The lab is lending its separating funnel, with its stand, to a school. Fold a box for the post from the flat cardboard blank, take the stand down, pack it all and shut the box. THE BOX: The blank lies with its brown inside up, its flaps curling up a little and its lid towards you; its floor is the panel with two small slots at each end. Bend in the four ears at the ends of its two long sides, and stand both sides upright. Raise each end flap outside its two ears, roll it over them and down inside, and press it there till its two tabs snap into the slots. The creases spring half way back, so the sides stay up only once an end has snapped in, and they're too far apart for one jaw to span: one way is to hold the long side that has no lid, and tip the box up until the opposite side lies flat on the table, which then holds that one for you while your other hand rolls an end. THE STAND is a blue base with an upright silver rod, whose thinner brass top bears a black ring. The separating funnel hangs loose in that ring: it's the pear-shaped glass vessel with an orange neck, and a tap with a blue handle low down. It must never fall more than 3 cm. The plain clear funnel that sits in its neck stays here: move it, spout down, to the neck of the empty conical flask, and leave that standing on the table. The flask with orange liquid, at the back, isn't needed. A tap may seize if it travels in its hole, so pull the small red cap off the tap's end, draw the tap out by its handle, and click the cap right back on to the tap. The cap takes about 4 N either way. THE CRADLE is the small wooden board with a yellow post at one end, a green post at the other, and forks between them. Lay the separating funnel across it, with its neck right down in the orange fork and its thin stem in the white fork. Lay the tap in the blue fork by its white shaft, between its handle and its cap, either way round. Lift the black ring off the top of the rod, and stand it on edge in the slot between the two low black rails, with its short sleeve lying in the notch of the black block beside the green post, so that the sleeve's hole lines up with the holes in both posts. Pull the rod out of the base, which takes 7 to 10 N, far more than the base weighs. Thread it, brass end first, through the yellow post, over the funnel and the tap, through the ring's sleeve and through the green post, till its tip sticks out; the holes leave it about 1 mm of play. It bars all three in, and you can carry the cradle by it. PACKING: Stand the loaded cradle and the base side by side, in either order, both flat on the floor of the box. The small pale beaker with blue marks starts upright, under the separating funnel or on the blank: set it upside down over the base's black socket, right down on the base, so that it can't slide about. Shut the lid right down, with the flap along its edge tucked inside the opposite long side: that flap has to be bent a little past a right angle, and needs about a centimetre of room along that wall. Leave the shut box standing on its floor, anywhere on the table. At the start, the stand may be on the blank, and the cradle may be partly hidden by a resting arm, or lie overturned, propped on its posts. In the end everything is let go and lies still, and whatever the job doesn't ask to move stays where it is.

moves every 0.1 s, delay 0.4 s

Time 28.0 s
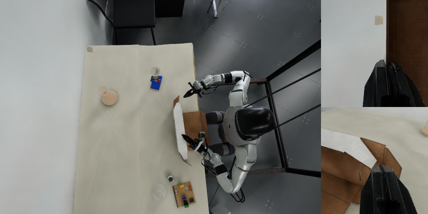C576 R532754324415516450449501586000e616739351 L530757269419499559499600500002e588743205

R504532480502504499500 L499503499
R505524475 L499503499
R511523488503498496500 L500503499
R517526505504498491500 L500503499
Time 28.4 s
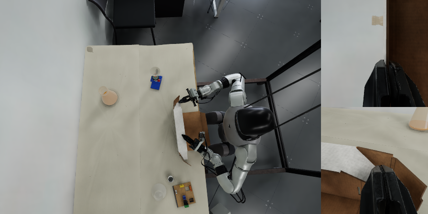C576 R526758318408519467466502594000e611745350 L530756269419501559502600501002e588742204

R515519511503498491500 L500503499
R510521511502499492500 L500503500
R509526510502498491500 L500503500
R507522507502499494500 L500503499
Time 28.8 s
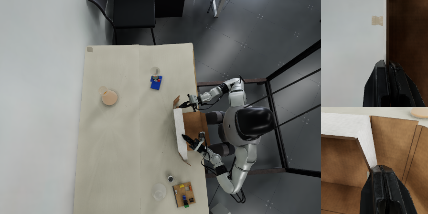C576 R528768314408524470470501595000e612750346 L530756269419502559503600501002e588742204

R505526504502499493500 L500503499
R503532502502498493500 L500503499
R503527500503498494500 L499503499
R497515498502498497500 L499503500
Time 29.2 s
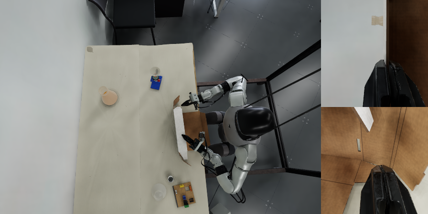C576 R533776319411536471469501595000e615747347 L530756269419502559503600501002e588742204

R489504494 L499503499
R484503494 L500503499
R484504494 L500503499
R490494489 L499503499
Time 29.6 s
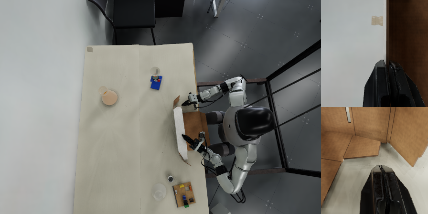C576 R534786321414543472470502595000e613748346 L530756269419502559503600501002e588742204

R495482482 L500503499
R500477472 L500503499
R500477466 L500503499
R506482488497492505500 L500503499
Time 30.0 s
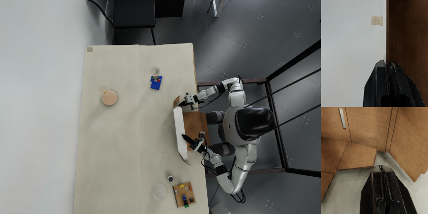C576 R528786320415544472469500595000e609750346 L530756269419502559503600501002e588742204

R512487511496485507500 L499503499
R507489518497488508500 L500503500
R503486521496488510500 L500503499
R506486525495485511500 L500503499
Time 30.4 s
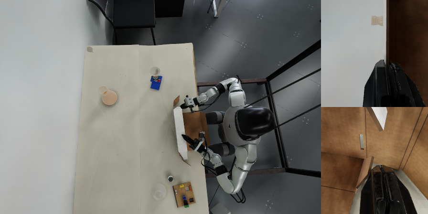C576 R528780313415543471469501595000e607750347 L530756269419502559503600501002e588742204

R506490523498489509500 L499503499
R506489523497489509500 L500503500
R507489521497488508500 L500503499
R507491524497489508500 L500503499
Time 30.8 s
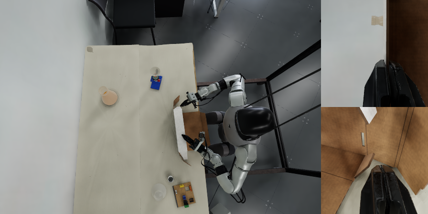C576 R532778319418536456454503589000e611746349 L530756269419502559503600501002e588742204

R499493520498492506500 L500503499
R493495516499494504500 L500503500
R491497514499496502500 L499503499
R492498512500497501500 L499503499
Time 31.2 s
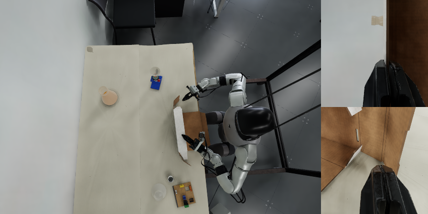C576 R534776327421528445444502582000e613744350 L530756269419502559503600501002e588742204

R493498510 L500503499
R494497508500498501500 L500503499
R494497507 L500503500
R493497507500498502500 L500503500
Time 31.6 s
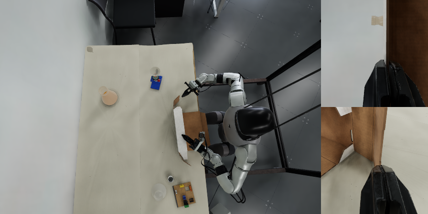C576 R533775333425524438437501577000e609745351 L530756269419502559503600501002e588742204

R493497507 L500503499
R495497505 L500503500
R498498503 L500503499
R498497501 L500503499
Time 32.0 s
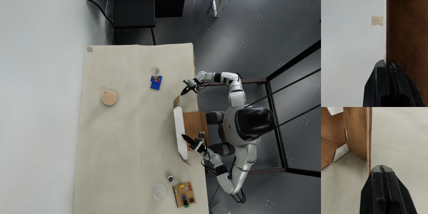C576 R531775336426523437435502576000e605746351 L530756269419502559503600501002e588742204

R498496500 L500503499
R498496500 L499503499
R498496500 L499503499
R498497499 L500503499
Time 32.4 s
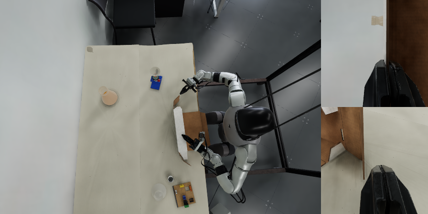C576 R530775337427523436435501576000e604746351 L530756269419502559503600501002e588742204

R498498499 L500503499
L500503499
L500503499
L500503499
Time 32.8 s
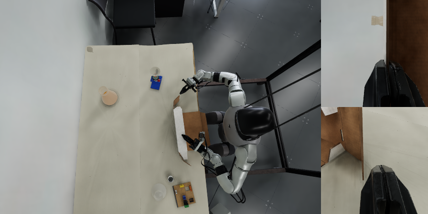C576 R530774337427523436434501576000e603746351 L530756269419502559503600501002e588742204

L500503500
R490500490500494498500 L499503499
R479500479500489496500 L500503499
R483503482500491495500 L500503499
R488509483501494494500 L500503499
R488509481501495496500 L500503499
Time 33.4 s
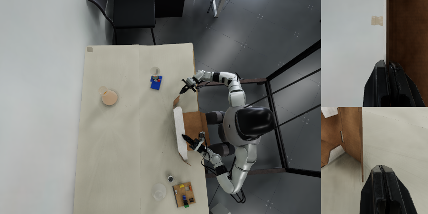C576 R530774337427522436434500575000e603746351 L530756269419502559503600501002e588742204

R482506475501493498500 L499503499
R483508475501494497500 L499503499
R498508480501496497520 L500503499
R514508485501499497520 L500503499
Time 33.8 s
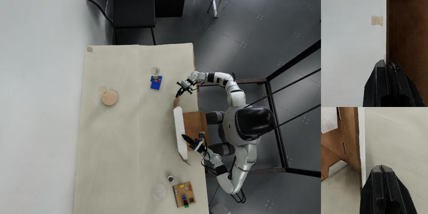C576 R522772330435523428426502567000e595747351 L530756269419502559503600501002e588742204

R522503486501501499535 L500503499
R520498485501501500522 L500503499
R515495482500500501520 L500503500
R512495478499498501510 L499503499
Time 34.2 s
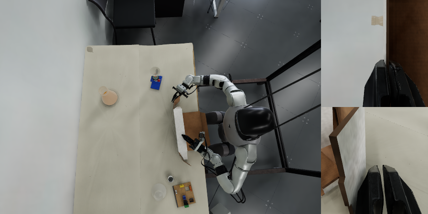C576 R517773323439523424423503563005e589748349 L530756269419502559503600501002e588742204

R514496481499497501506 L499503499
R518498486500497501500 L500503500
R517500485500497501500 L500503499
R511499483500497501500 L499503499
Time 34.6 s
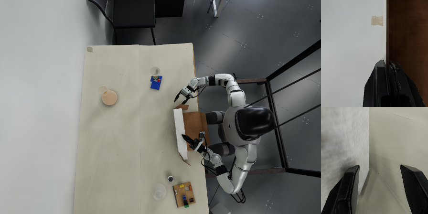C576 R525774318438526426424503565044e598747351 L530756269419502559503600501002e588742204

R507498479 L499503500
R508501477 L499503500
R502502482500498500505 L500503499
R496502487500497500505 L500503499
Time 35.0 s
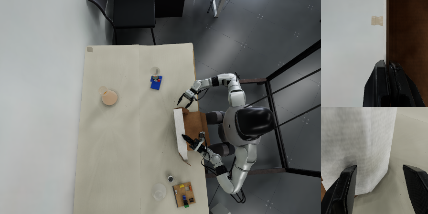C576 R530773313440525424423504563047e602746351 L530756269419502559503600501002e588742204

R491503492 L499503499
R491504493 L500503499
R492504496501507499500 L500503500
R493504498501514499500 L499503499
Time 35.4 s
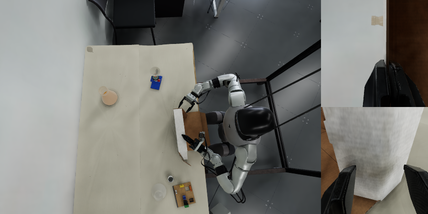C576 R531773307441524423421503561050e602747350 L530756269419502559503600501002e588742204

R495503499502519500500 L500503499
R494502499502521500500 L500503500
R493501500502522500489 L502503501500500500498
R494501500502521500489 L503503501
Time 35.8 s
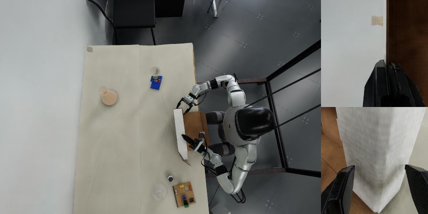C576 R528773305439524424423504564051e600749349 L530756269419502559503600501002e588742204

R495501501502521500493 L503503501500500502498
R496501501502521500500e509515483 L504502501
R496501500502521500485e508516481 L504502501500500503498
R497501501503521501485 L504502501499500503498
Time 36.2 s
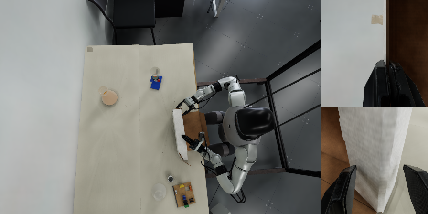C576 R526773306424525440438504579048e604750348 L530756269419502558503600501002e588742204

R497501504504519501491 L503502501
R497500505503517501500 L502502500
R497500504503515500500
R498500504502515500500
